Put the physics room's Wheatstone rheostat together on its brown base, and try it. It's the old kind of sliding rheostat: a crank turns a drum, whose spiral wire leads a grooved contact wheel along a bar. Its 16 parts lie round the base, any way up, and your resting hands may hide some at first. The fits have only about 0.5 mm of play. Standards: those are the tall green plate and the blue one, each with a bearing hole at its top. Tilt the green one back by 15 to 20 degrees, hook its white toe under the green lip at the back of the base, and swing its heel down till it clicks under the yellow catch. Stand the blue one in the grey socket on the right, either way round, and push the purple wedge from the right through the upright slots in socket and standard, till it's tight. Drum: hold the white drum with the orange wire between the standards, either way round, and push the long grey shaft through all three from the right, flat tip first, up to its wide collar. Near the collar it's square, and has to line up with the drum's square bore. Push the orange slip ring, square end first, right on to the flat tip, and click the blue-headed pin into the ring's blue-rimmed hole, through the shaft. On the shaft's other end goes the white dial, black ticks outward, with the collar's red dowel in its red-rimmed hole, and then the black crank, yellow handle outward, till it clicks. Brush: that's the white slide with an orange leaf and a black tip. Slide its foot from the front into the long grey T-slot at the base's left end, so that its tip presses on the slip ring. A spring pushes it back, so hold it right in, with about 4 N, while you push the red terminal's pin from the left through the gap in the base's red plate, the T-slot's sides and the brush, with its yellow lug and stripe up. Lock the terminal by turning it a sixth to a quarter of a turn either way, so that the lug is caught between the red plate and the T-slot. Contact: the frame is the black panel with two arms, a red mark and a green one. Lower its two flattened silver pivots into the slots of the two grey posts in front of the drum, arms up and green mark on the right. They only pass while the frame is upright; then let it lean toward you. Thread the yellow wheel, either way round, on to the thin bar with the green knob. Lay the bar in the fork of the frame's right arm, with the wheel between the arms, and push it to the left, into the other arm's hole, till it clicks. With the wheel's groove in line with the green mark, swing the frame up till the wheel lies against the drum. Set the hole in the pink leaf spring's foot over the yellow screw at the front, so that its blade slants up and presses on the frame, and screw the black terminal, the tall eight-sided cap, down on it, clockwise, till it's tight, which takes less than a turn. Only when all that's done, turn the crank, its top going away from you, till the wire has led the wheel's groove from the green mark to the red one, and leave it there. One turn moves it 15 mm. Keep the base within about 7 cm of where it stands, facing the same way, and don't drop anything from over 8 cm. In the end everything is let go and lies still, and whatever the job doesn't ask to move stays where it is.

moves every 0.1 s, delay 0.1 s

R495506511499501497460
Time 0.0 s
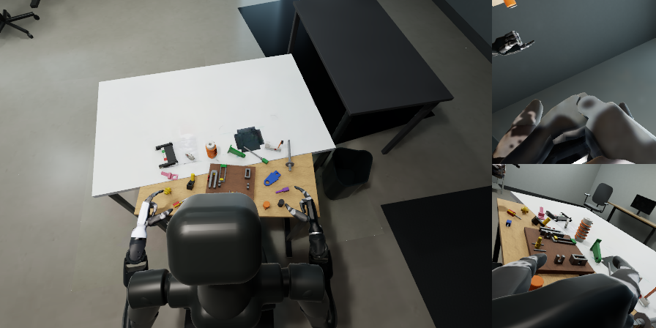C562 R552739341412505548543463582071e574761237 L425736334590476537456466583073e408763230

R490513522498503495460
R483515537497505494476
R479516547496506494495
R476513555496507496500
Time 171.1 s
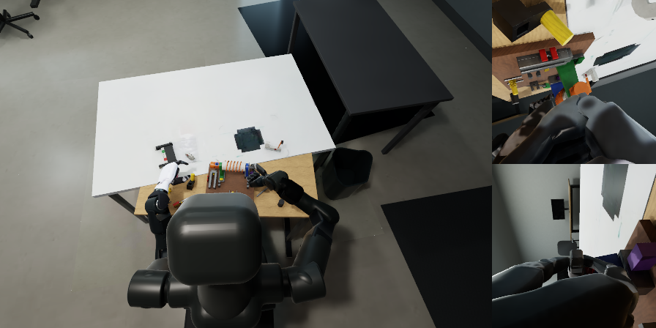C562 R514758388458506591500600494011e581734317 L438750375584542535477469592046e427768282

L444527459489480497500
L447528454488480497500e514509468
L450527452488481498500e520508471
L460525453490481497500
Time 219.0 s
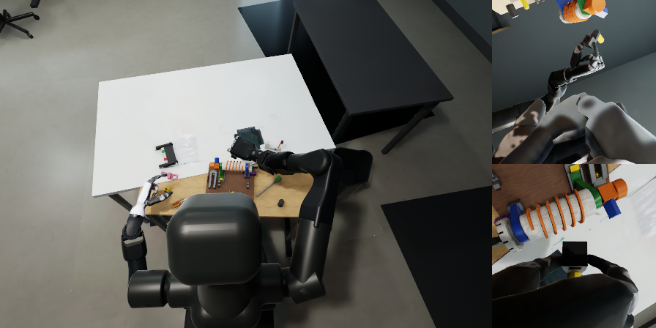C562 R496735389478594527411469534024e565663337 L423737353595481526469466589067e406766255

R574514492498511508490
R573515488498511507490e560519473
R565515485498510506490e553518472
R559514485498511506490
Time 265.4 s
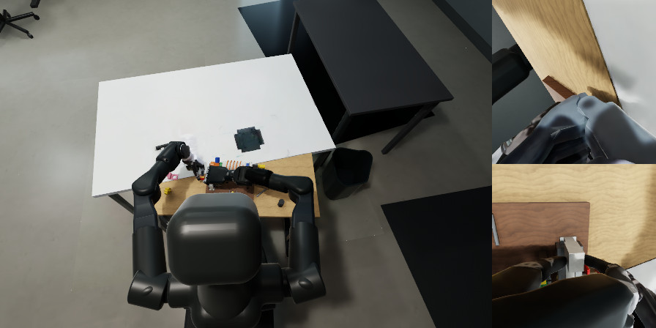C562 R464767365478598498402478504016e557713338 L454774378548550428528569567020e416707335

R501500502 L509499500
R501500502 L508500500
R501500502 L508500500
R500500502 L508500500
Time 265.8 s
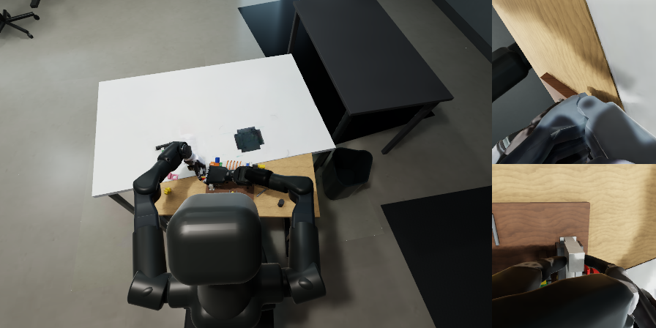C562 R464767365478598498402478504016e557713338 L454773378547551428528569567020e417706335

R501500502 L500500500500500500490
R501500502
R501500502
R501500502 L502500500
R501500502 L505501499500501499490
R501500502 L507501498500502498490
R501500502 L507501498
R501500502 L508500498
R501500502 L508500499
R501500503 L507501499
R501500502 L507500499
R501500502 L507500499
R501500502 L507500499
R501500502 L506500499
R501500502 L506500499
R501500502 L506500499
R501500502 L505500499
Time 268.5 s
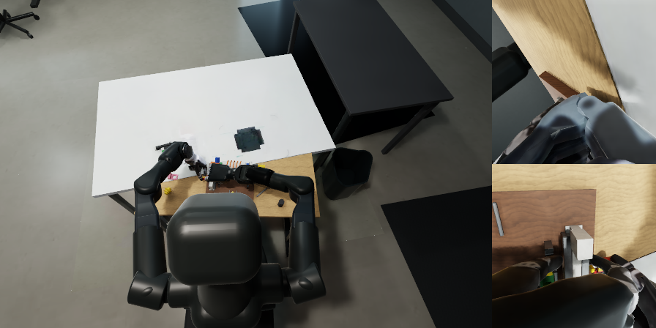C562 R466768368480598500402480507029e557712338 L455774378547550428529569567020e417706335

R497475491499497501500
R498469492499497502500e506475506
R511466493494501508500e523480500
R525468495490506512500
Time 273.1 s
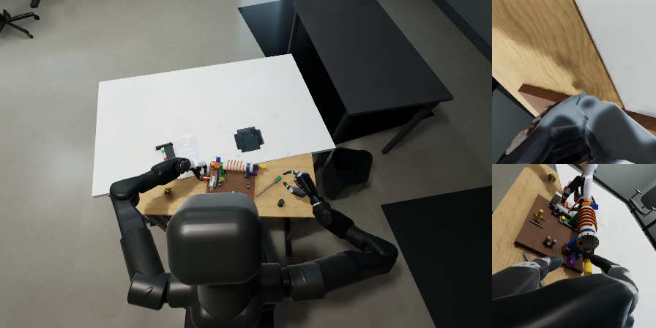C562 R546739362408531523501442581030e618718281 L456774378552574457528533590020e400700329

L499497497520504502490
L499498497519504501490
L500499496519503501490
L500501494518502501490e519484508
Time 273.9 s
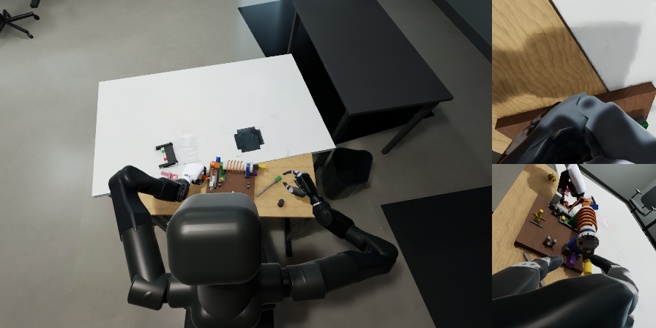C562 R546739362408531523501442581030e618718281 L456773378551586502529480594020e408688334

L501504493510503500490
L501504494503503501490
L501503495
L501503495
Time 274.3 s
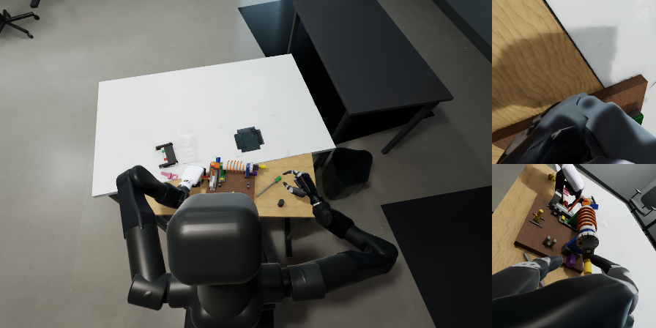C562 R546739362408531523501442581030e618718281 L456773378551585510529471591020e412690335

L501503495
L501503495
L501502496
L501502496
L502501498499501500516
L503500499500501500516
L502501498500501500511
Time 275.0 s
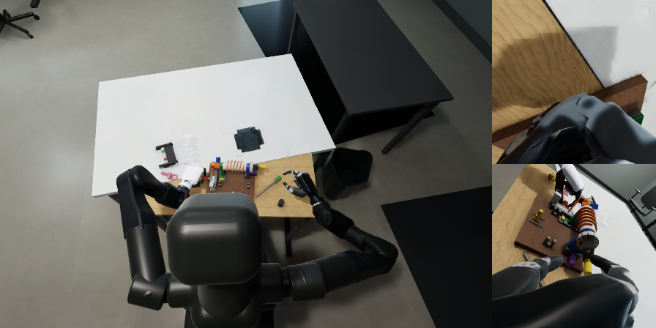C562 R546739362408531523501442581030e618718281 L457774377552585509530472591024e412689335

L498501500
L495501501485499502500
L495501501470499504500
L495495504465500504500
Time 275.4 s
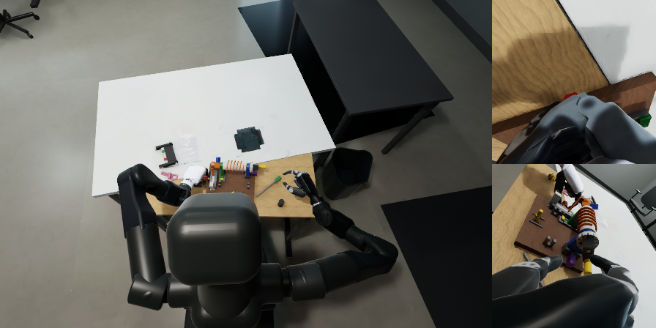C562 R546739362408531523501442581030e618718281 L458774377552585498530484594026e413687336

L495492507465501504500e503475499
L495493508470501504500e502492499
L494495508474500503500
L495498508482499502500
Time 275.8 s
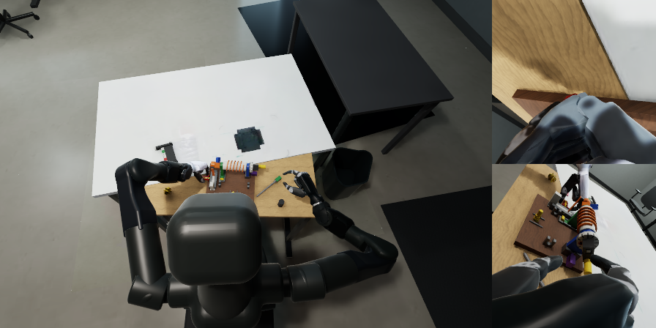C562 R546739362408531523501442581030e618718281 L458773377548574453531535588026e417678336

L495500508488499502500
L495501507494499501500e497511500
L495502505e493509499
L494502503
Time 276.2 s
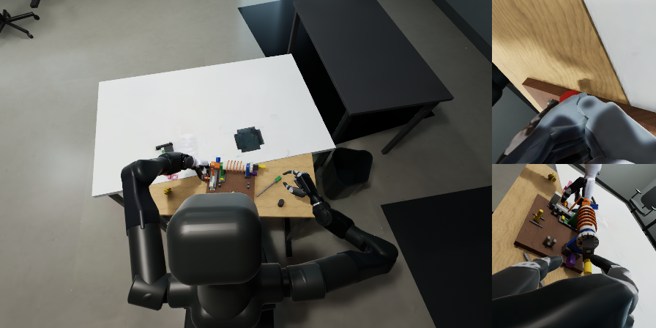C562 R546739362408531523501442581030e618718281 L458773378547569444532546583026e419680337

L494502502
L495502502
L494502502
L494502502
L494502503
L494502503501498501472
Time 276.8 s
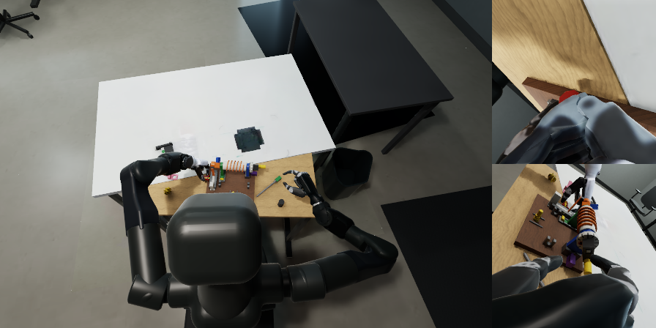C562 R546739362408531523501442581030e618718281 L458773378547568445532546583026e418681337

L494502503501498501472
L494501503501499501485
L494501503501499501485
L495501502500499501485
L496501501
L497501500
L497501500
L498500500
L498500500
L499500500507500500490
L500500500515500499490
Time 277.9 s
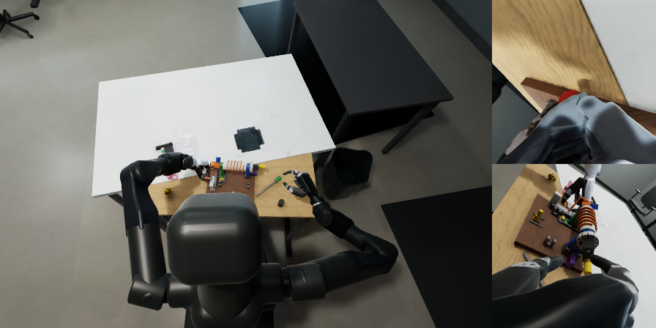C562 R546739362408531523501442581030e618718281 L458773378548570447531543585021e417681337

L499499499518500499490
L498499499518500499490
L498499499510500499490
L499499499503500499490
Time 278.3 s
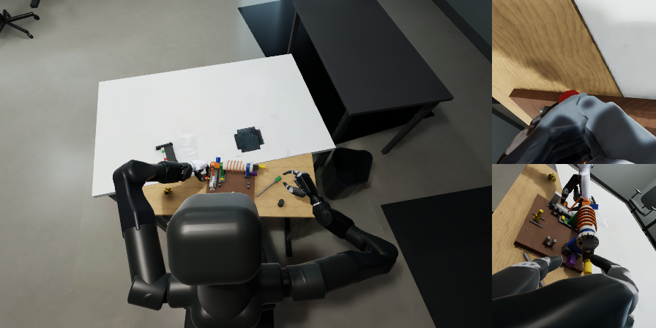C562 R546739362408531523501442581030e618718281 L458773378549579463531523592021e413680335

L500499500
hold
L502500500505500497490
L504501500510500495490
L502501499513500493490
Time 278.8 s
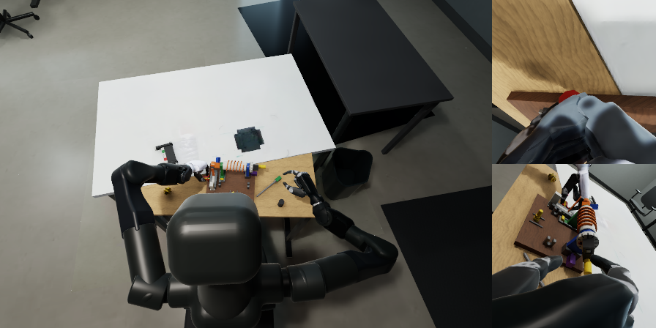C562 R546739362408531523501442581030e618718281 L458773378551580469532516593021e411681335

L500501500513500493490
L500502500513500492490
L500501500513500492490
L500502499513501492490e491516497
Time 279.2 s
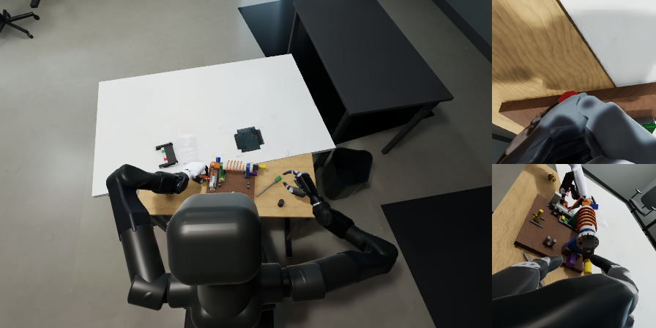C562 R546739362408531523501442581030e618718281 L458773378558580484533495594021e406686333

L500502500513501493490e493517497
L500502500513501493490
L500502500513502493490
L500502500513502493490
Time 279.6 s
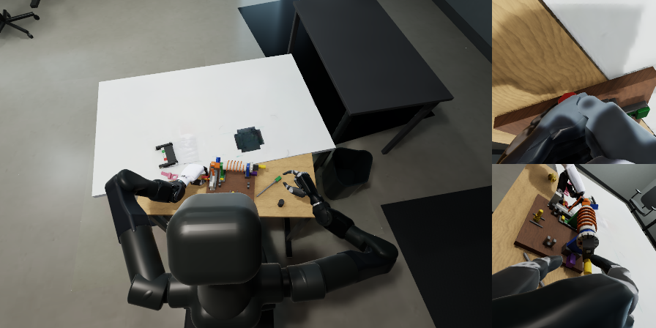C562 R546739362408531523501442581030e618718281 L458773377565576497534474591021e402693331

L500502500513502493490
L500502500512502493490e485530488
L500502500512502493490e483532485
L500502500512502493490
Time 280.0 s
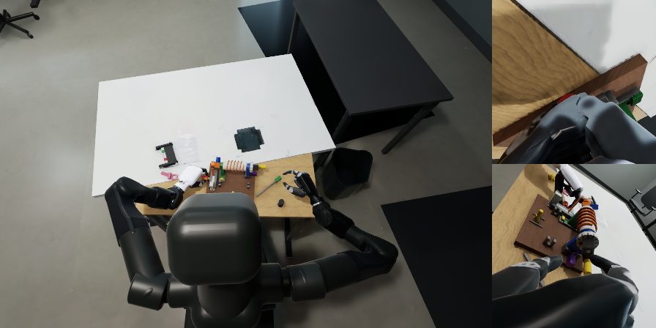C562 R546739362408531523501442581030e618718281 L458773377571570508535455583021e398702328

L499504498512503493490
L500503499507502496490e493521490
L500503499e494512493
L500502499
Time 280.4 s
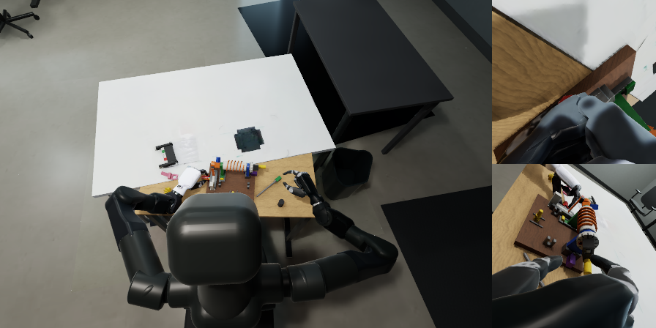C562 R546739362408531523501442581030e618718281 L458773377575565514534444576021e395710324

hold
hold
hold
L502500500500500500528
L502500499500500501528
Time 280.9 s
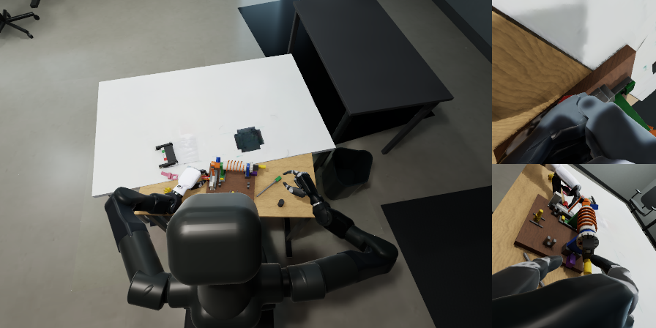C562 R546739362408531523501442581030e618718281 L458773377575564514534444576022e395711323

L502501498500500501518
L502501498500501500505e490511490
L497495497e483509485
L487492497
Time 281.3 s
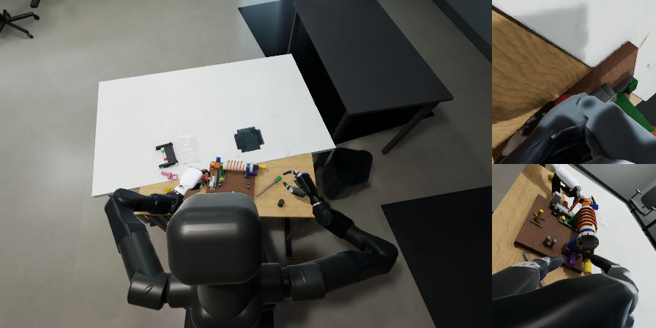C562 R546739362408531523501442581030e618718281 L460773377575565513536444575038e393711322

L477486497
L474479498502500500500
L479477514509505505500e483490490
L484476532517510510500e494494497
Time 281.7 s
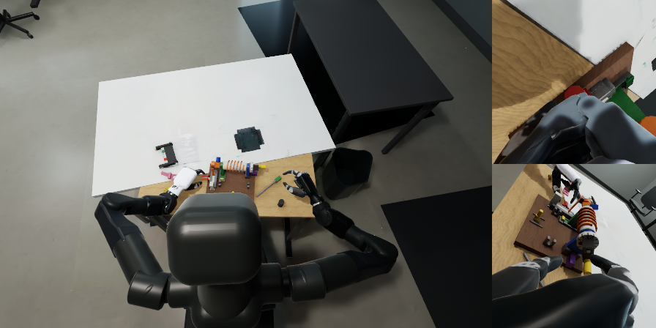C562 R546739362408531523501442581031e618718281 L452768376573567512540443572038e388710318

L487482543519510514500
L491489543518510517500
L495491543518509519500e519500514
L496492543518508520500e520503514
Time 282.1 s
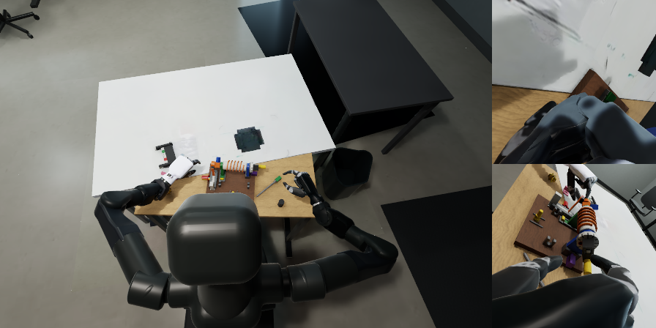C562 R546739362408531523501442581031e618718281 L447765389561577519560440553038e389708320

L490493545517502520500
L488494546516499520500
L495477543516491510500
L501463540516485500500
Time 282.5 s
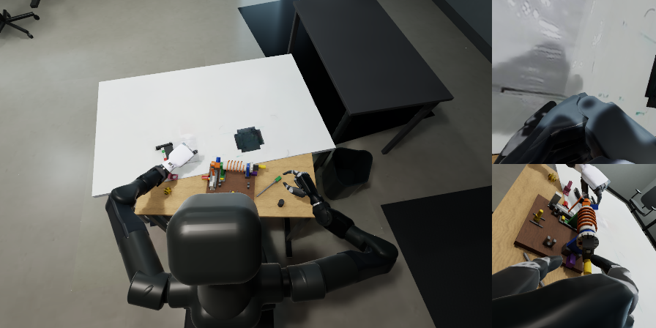C562 R546739362408531523501442581031e618718281 L440763408536585540575449541038e396709325

L499455531511482491500
L494455524506480486500e494500496
L482460518501480484500e488500492
L470466515498479483500
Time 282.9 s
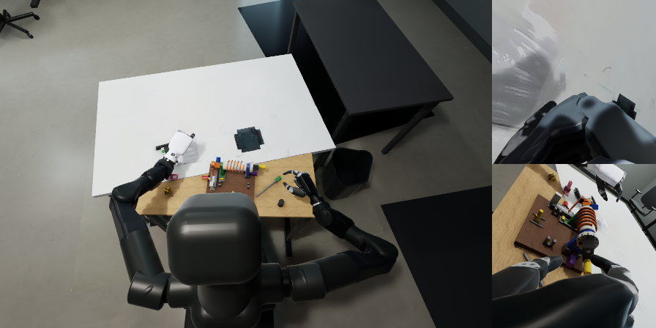C562 R546739362408531523501442581031e618718281 L439745420535574558553434552038e396709325

L459481510493479484500
L458486508492480484500
L459495503489482484500e487541476
L456508498487481482500e493545477
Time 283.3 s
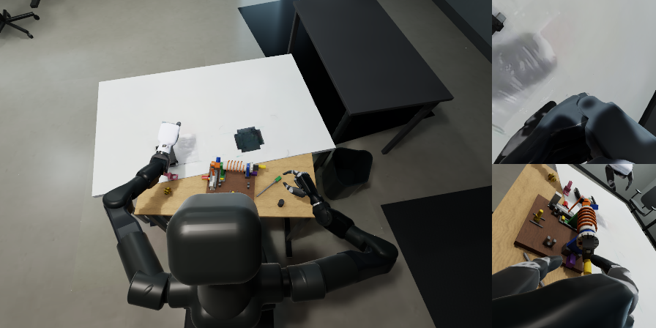C562 R546739362408531523501442581031e618718281 L425738424533573560527432568038e392711321

L457523491483482481500
L465528488482485481500
L474527486483488481500
L478525485484490481500
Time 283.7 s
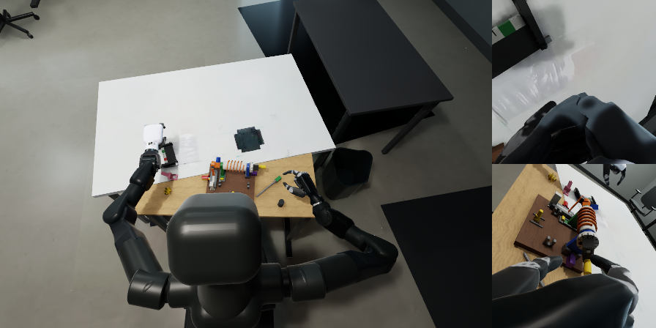C562 R546739362408531523501442581031e618718281 L407744421539577550490450586038e391724314

L482526483484491480500
L485527481483492480500
L490528478483493480500
L493528476483494479500
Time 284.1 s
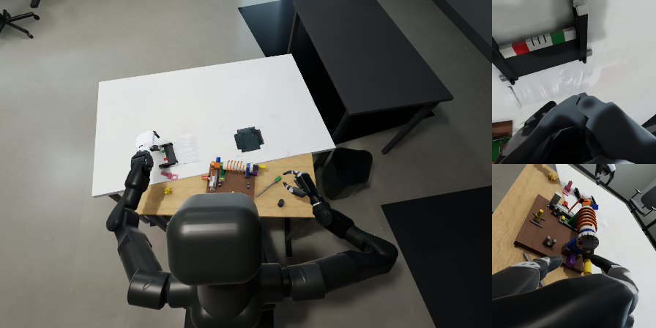C562 R546739362408531523501442581031e618718281 L401754414555574537470476592038e392730311

L499527475484496478500
L502527474484497478500
L505525474485498479500
L507522475487499480500
